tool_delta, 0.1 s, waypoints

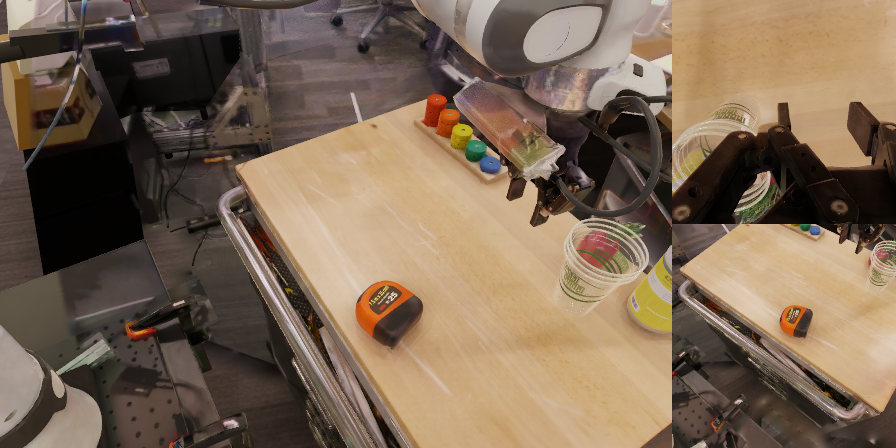R 251 448 439, 5 100 -3, -35 5 93, 47. Camera 595, 0 74 67, 100 0 0

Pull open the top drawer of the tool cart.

R547525501504498505500
